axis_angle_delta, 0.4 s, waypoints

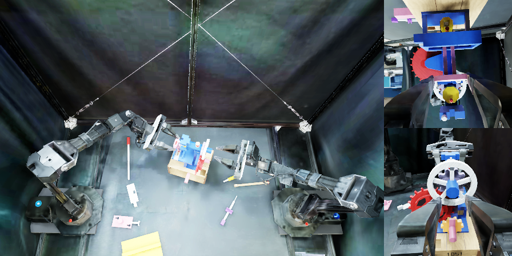R 179 -109 252, 28 96 1, 96 -28 0, 31. L 230 57 222, -25 -82 -51, 95 -30 1, 43. Camera -214 21 1231, 45 -3 -89, 0 -100 3

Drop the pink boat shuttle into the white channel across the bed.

right position: 0.0 0.0 0.0; rotation: -0.96 0.17 0.20 0.1; gripper: 3.3
left position: 0.0 0.0 -0.1; rotation: 1.00 0.06 0.05 1.9; gripper: 3.2
